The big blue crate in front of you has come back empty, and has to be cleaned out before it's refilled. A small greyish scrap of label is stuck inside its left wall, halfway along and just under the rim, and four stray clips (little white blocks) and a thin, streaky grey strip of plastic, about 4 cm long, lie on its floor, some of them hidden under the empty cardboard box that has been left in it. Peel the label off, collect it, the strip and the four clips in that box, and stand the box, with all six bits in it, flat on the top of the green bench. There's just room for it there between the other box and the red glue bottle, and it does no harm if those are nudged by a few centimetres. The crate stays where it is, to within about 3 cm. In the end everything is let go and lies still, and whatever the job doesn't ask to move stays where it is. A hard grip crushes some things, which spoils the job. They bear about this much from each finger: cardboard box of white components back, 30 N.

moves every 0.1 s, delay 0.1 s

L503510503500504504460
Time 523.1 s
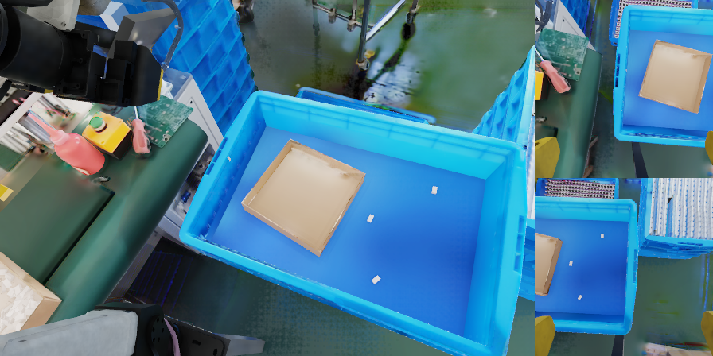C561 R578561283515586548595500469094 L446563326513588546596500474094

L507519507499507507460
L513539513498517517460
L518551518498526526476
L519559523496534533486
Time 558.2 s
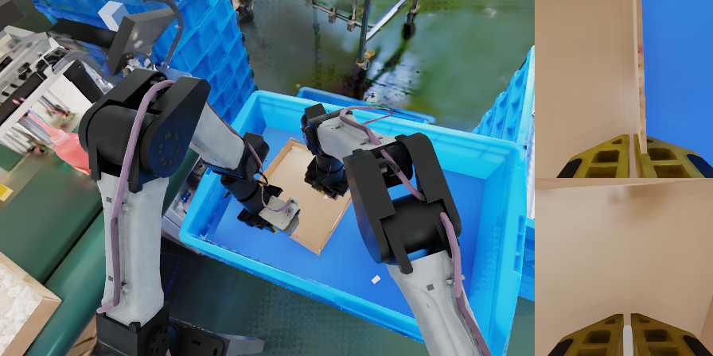C561 R510678337499600495583498444004 L481676316537589473444498417002

R500491505
R500492505
R500492505
R500492505
R500492505
R500494504
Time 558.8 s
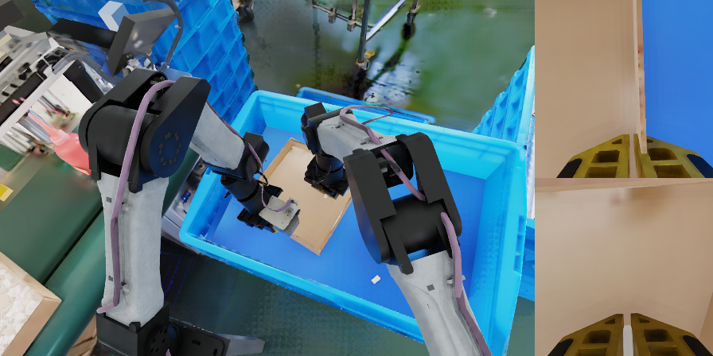C561 R510677337499600496582498443004 L481676316537589473444498417002

R500497502
hold
hold
hold
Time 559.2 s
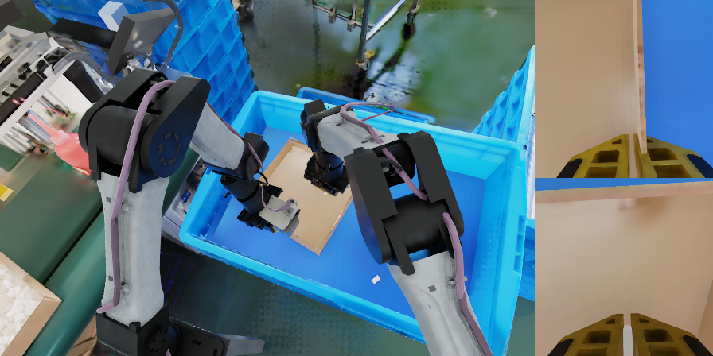C561 R510676338499600497582499443004 L481676316537589473444498417002

R500501499500500499514
R500501499500500499512
R500501499500500500507
hold
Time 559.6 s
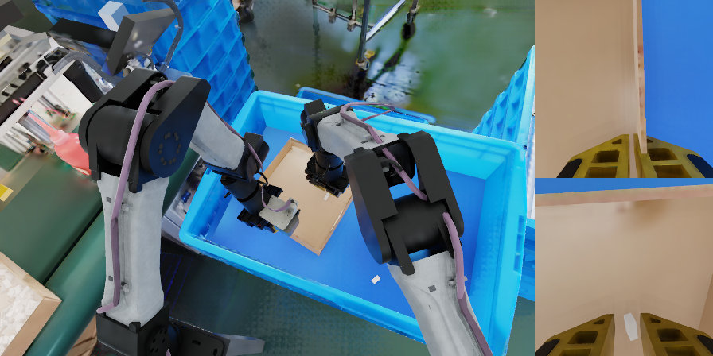C561 R510676338500600497582499443016 L481676316537589473444498417002

hold
R499501498
R500490497
R501479497499501501500
R504462488497504502500
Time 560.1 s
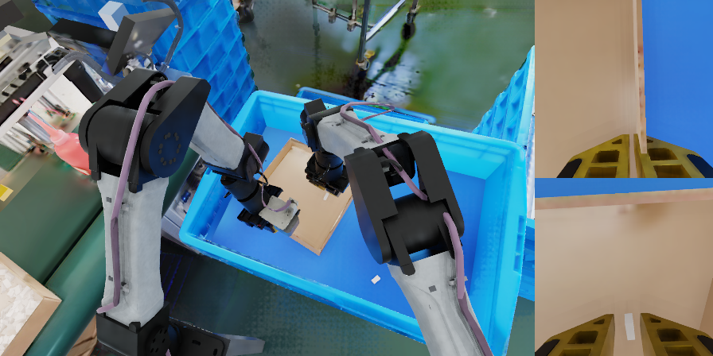C561 R510675339499600498582499443016 L481676316537589473444498417002

R507448479496506504500
R516455457493509506500
R523467443492512507500
R529487429491514509517
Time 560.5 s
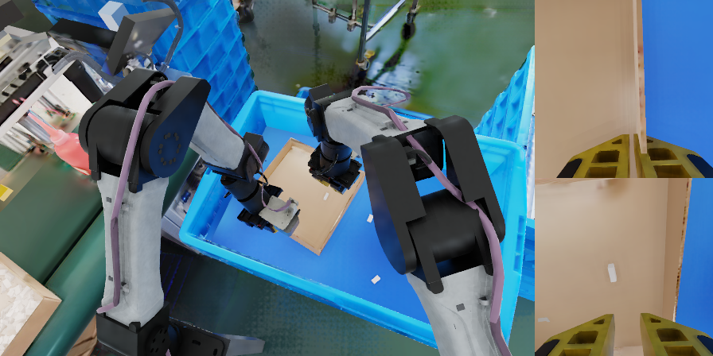C561 R513659331497600496579500439016 L481676316537589473444498417002

R528500428492515510517
R526506429493516511510
R524507433494515511500
R520516444496513510500
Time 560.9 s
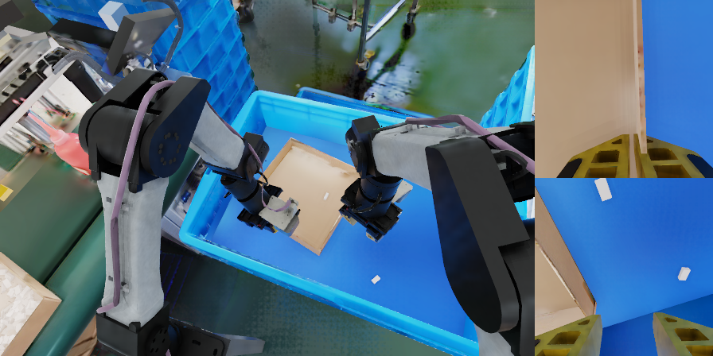C561 R525657304490598485569496427033 L481676316537589473444498417002

R516526453497511509500
R508538471499508507500
R503543482500505506500
R498539495501503505500
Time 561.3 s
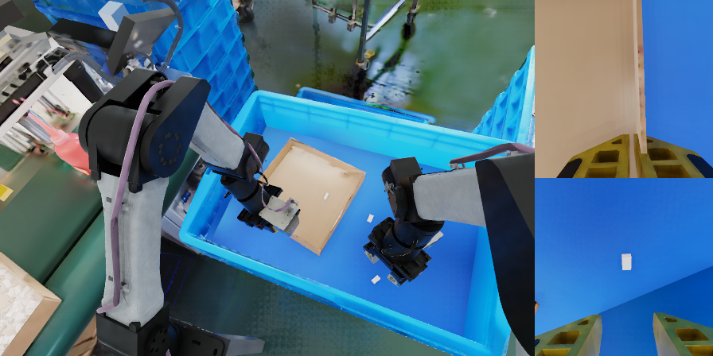C561 R532663288482597483560497420033 L481676316537589473444498417002

R497537495499501504500
R497525494498501503500
R498517492497501503500
R498512491496501502500
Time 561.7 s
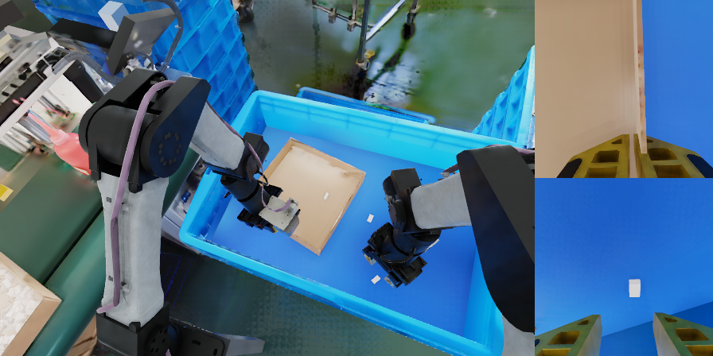C561 R532670290481597487559501419033 L481676316537589473444498417002

R498511488495501502500
R499511487494500502500
R499511486494500502500
R499509487494500502500
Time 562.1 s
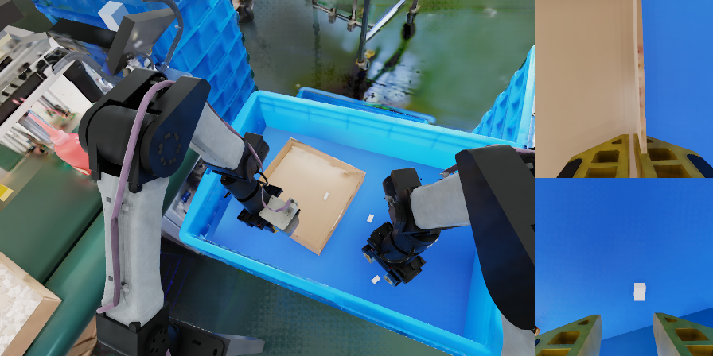C561 R531671290480597487559501419033 L481676316537589473444498417002

R499505491496500501500
R499501495
R500500497
R500500497
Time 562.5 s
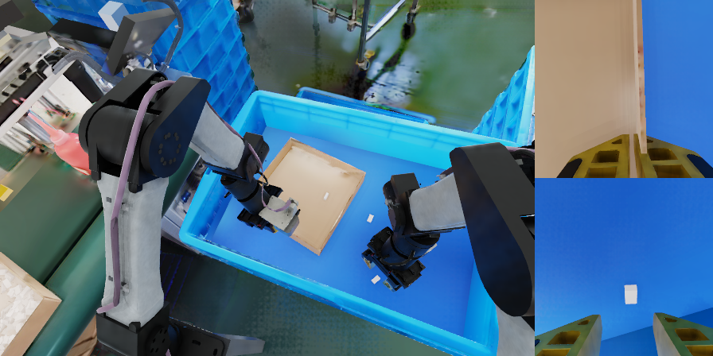C561 R531673288479596484558500419033 L481676316537589473444498417002

R500500497
R500500498
hold
hold
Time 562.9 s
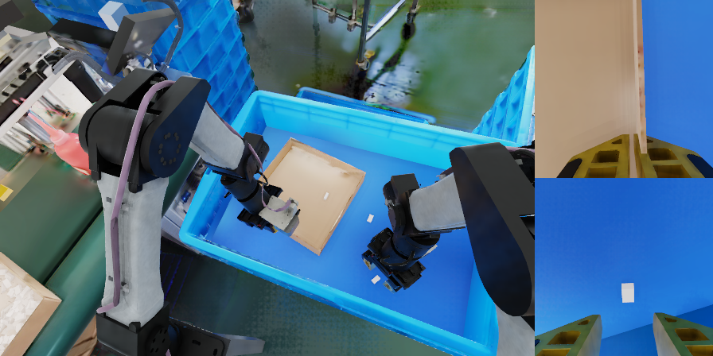C561 R531673287479596483558499419033 L481676316537589473444498417002

hold
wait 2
R499505499501500500495
R498511498501500501495
R498515498
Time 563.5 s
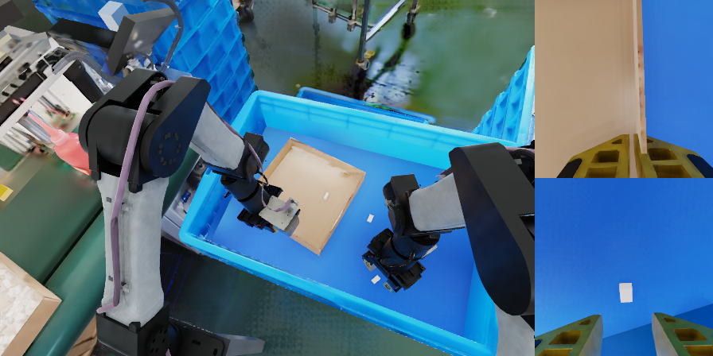C561 R531674287479596482558498419030 L481676316537589473444498417002

R498516500
R498512503503499501500
R498508506504499501500
R498504506504500500500
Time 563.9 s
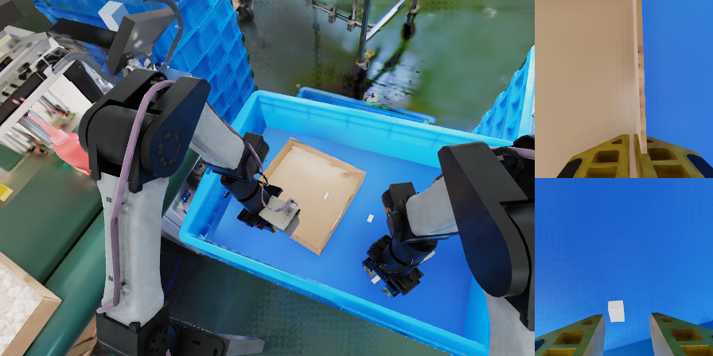C561 R531678285478596481558497419029 L481676316537589473444498417002

R499502505503500500500
R499501504
R499501503
R499501503
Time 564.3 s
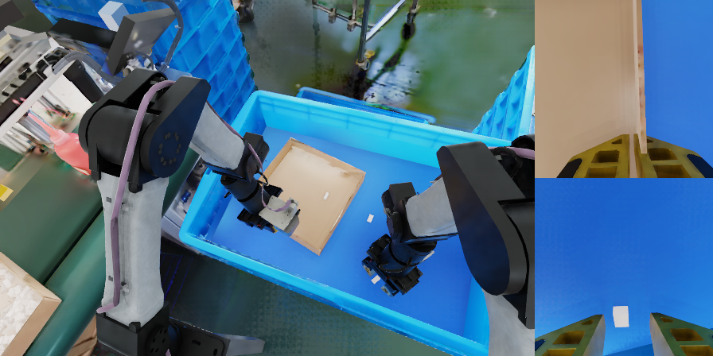C561 R531679286478596483558498419029 L481676316537589473444499417002

R499501502
hold
hold
hold
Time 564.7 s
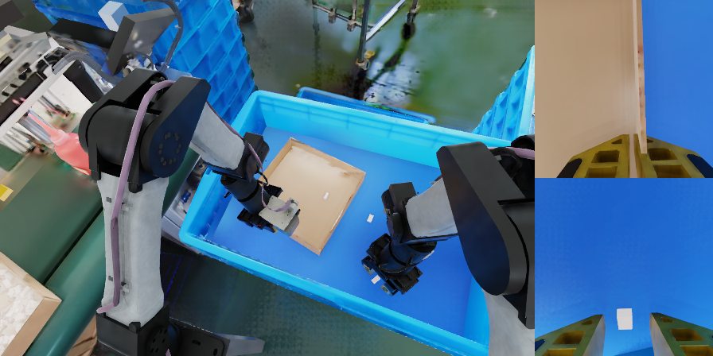C561 R531679286478596484558500419029 L481676316537589473444499417002

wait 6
R500502500
R500503500
R500505500500500500495
R500505501500500500495
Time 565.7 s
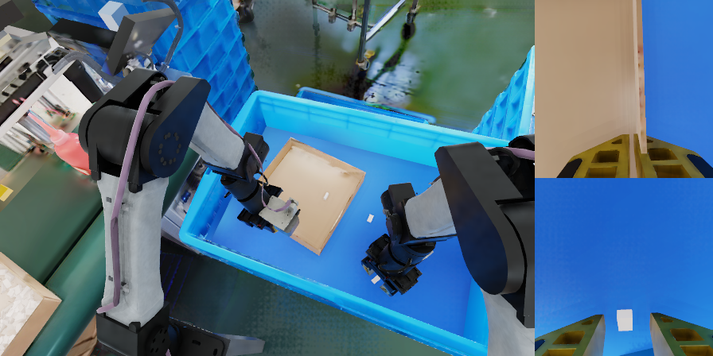C561 R531679286478596484558499419028 L481676316537589473444499417002

R500505502500500500495
R500505501500500500495
R501505501500500500495
R501505501500500500495
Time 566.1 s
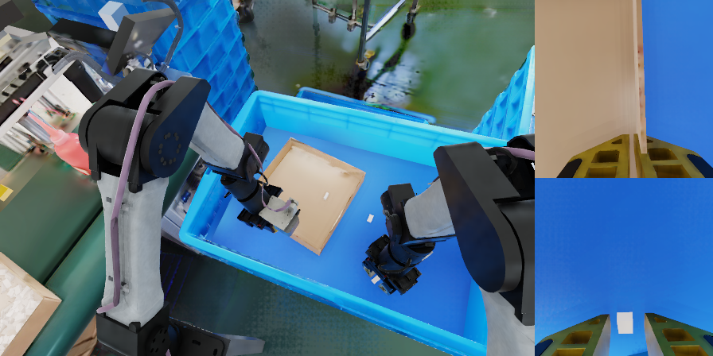C561 R531680286478596484558500419021 L481676316537589473444499417002

R501505501500500500495
R501505501500500500495
R501505501501500500495
R501505501501500500495
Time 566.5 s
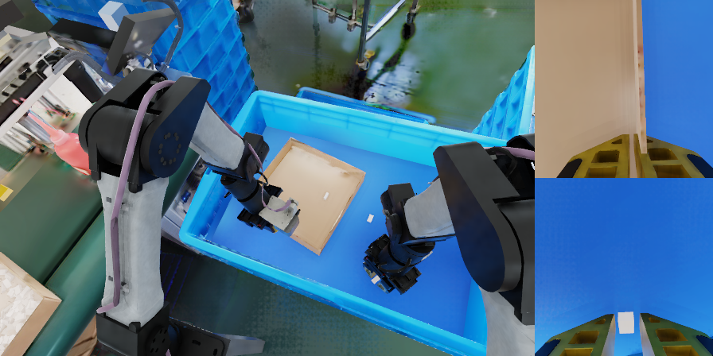C561 R531680286478596484558500419015 L481676316537589473444499417002

R501505500501500500495
R501505500501499500495
R501505501501500500495
R501505500501500500495
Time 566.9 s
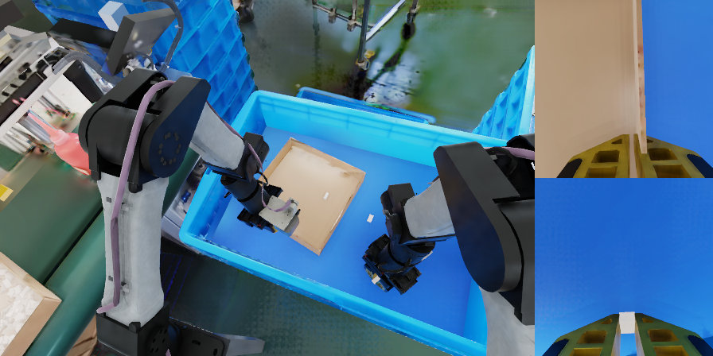C561 R531680286478596484558500419008 L481676316537589473444499417002

R501505501501499500495
R501505501501499500495
R501491501501499499507
R501476502
R498455508502499498500
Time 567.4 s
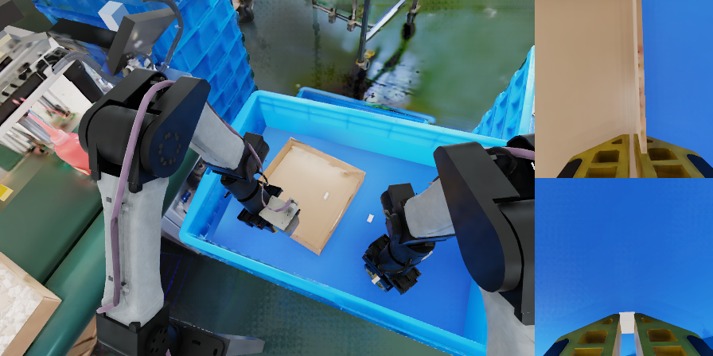C561 R531679286478596483558499419008 L481676316537589473444499417002

R494434518504498497500
R487431536506498495500
R482437547506497493500
R477457556505498492500
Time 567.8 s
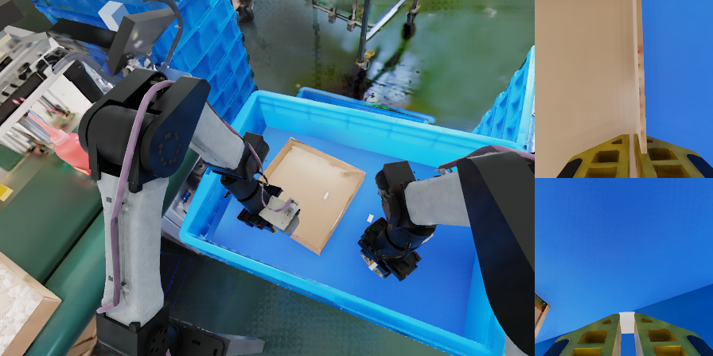C561 R527663293480597488560503420008 L481676316537589473444499417002

R475471558503498490500
R474486560502499489500
R475498559501499489500
R477507557500499489500
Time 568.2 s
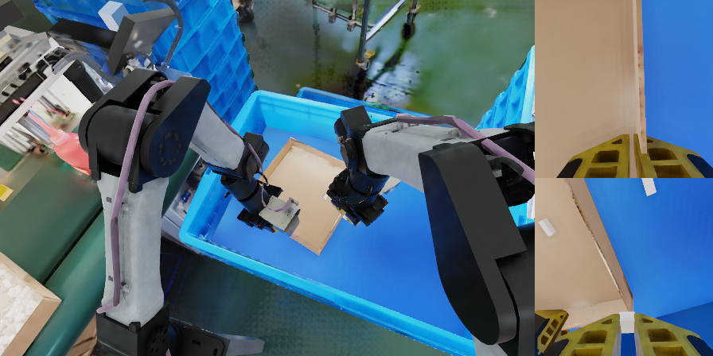C561 R515654316486599496564506424008 L481676316537589473444499417002

R479511559501499489500
R484523551502500489500
R488533539501500490500
R497538519499500491500
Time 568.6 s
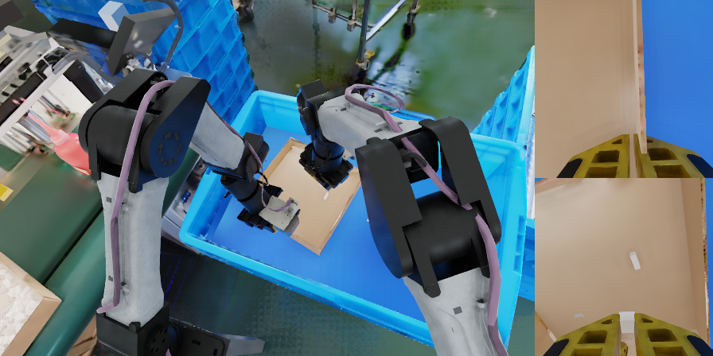C561 R505661337493600501566505425008 L481676316537589473444499417002

R502538511498500493500
R505527504499501495500
R505517507501501497500
R504505507502501498500
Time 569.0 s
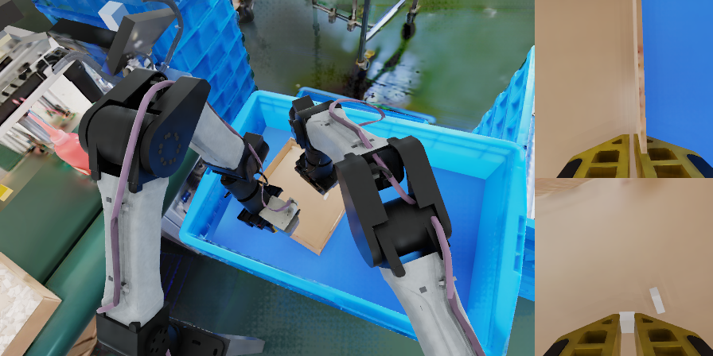C561 R504674339498600497567499425008 L481676316537589473444499417002

R502499510504500498500
R502497510504500499500
R502497510504500499500
R502497509503500499500
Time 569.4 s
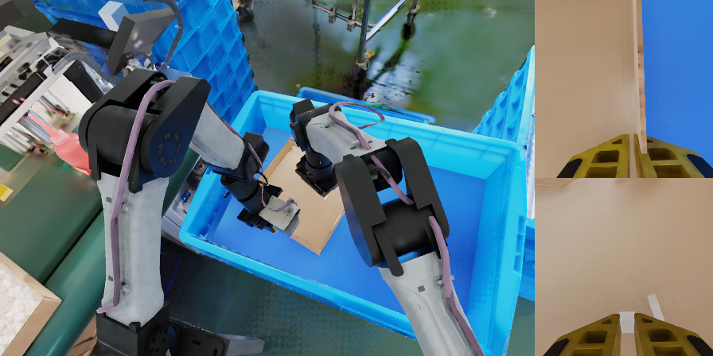C561 R505675339499600497566498425008 L481676316537589473444499417002

R503497509503500499500
R502497508503500499500
R503499505
R503500502
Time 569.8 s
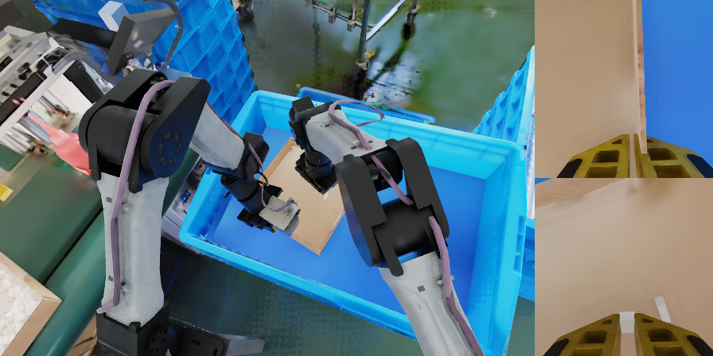C561 R504675341499600499566500425008 L481676316537589473444499417002

R502500502
hold
hold
hold
R500500500500500500514
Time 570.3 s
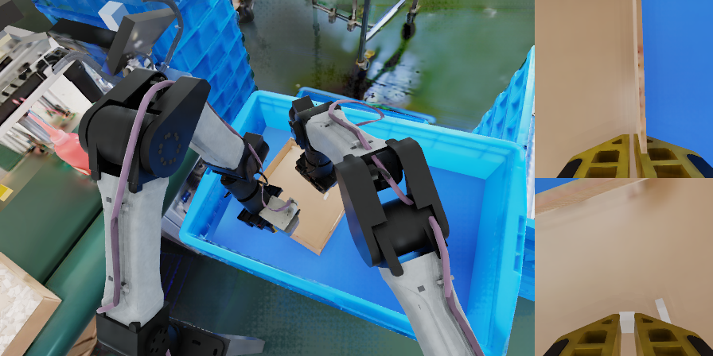C561 R505675341500600500566500425008 L481676316537589473444499417002

R500500500500500500512
R500500500500500500507
hold
hold
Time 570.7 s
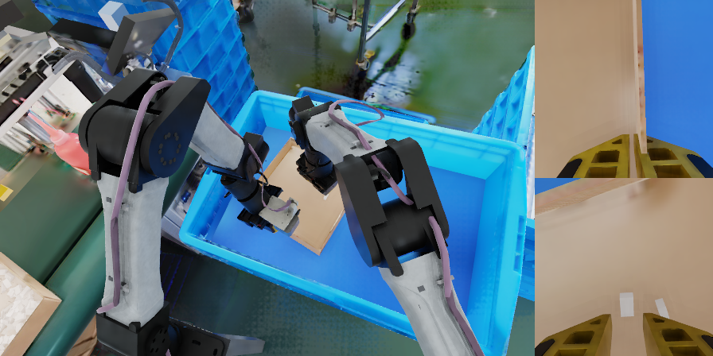C561 R505675341500600500566500425020 L481676316537589473444499417002

hold
R500492500
R501483499500499500500
R508466494500495500500
R516451488500492500500
R530444479500488500500
R542442479503486501500
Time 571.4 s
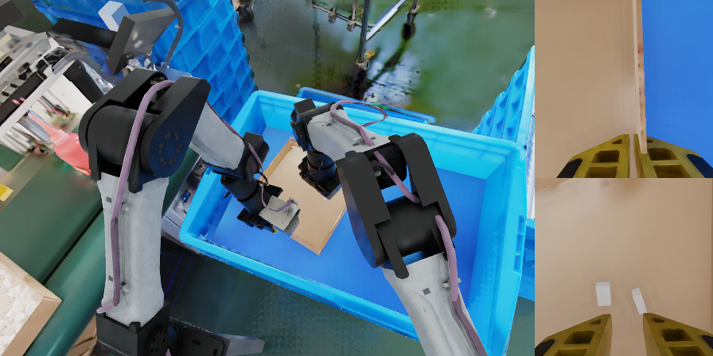C561 R507671336501600495570496428020 L481676316537589473444499417002

R552461475505484501514
R557481472505481502514
R547506476505481501508
R537519483506482502500
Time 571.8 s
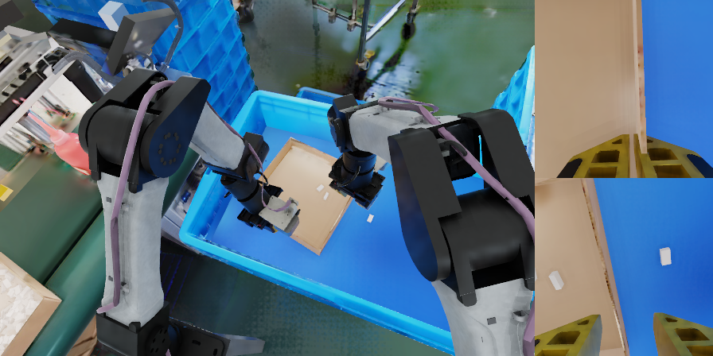C561 R525663324501600493578495437033 L481676316537589473444499417002

R520524496507485502500
R510523504508488502500
R502517510508492502500
R500518505504495501500
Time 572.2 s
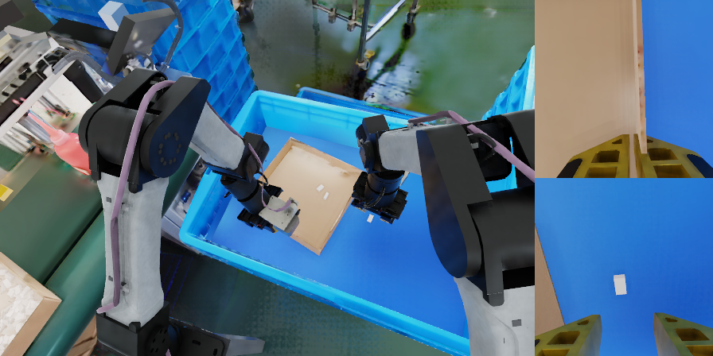C561 R533670321501600497585498447033 L481676316537589473444499417002

R500515497501497501500
R500509495
R500503495
R499501495
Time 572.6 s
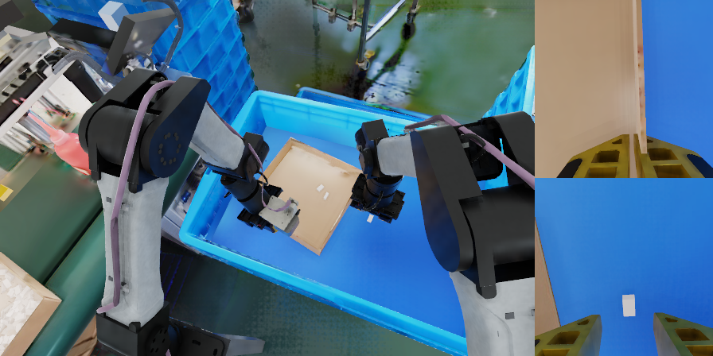C561 R533674322500600500586500449033 L481676316537589473444499417002

R500501493
R500500495
R499498498
R499497500
